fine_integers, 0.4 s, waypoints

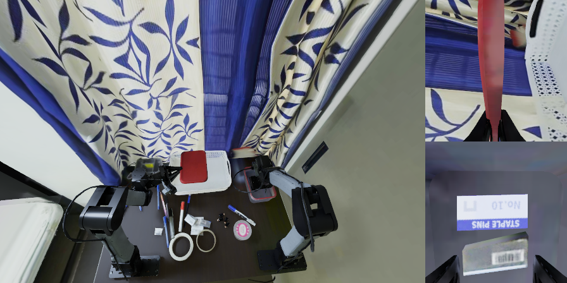R 339 -273 28, 25 3 -97, 11 -99 0, 58. L 376 134 162, 41 -91 -1, -2 0 -100, 9. Camera -47 -14 901, 63 -2 -78, -4 -100 0
33932,-27279,2832,-30980,-1660,-3884,5804,37571,13414,16222,-4525,20005,-19863,862

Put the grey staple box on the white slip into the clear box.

33453,-26457,12010,-31025,-1499,-3832,5892,37599,13415,16209,-4544,20016,-19864,0
